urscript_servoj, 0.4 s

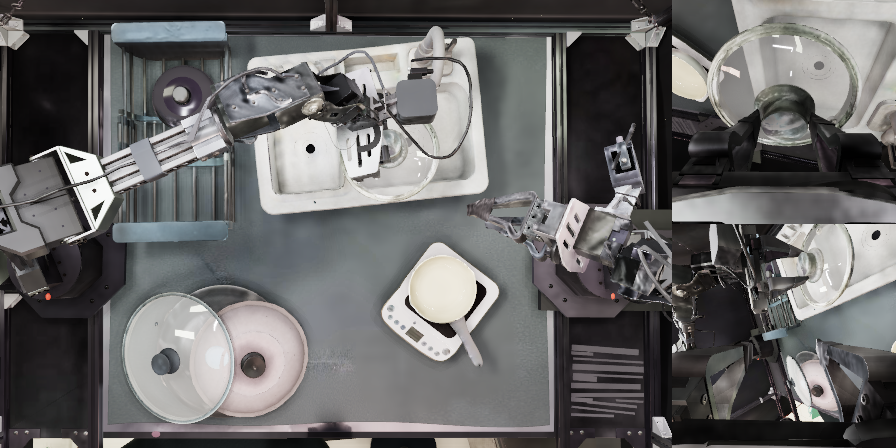R joints 4 -43 29 -27 59 124, 67 -184 352, 33 72 -62, -27 -55 -79, 54. L joints 25 28 -25 -20 62 19, 180 -85 204, -13 -49 -86, 98 7 -19, 41. Camera 48 -4 959, 2 -1 -100, 0 -100 1
servoj([0.0688, -0.7586, 0.5134, -0.4664, 1.0240, 2.1583]) # right
rq_move(3) # right
servoj([0.4277, 0.4864, -0.4383, -0.3465, 1.0878, 0.3346]) # left
rq_move(68) # left

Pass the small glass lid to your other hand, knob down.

servoj([0.0561, -0.7458, 0.5148, -0.4610, 1.0061, 2.1533]) # right
rq_move(0) # right
servoj([0.5978, 0.3729, -0.1283, -0.9972, 1.0830, 1.1150]) # left
rq_move(255) # left
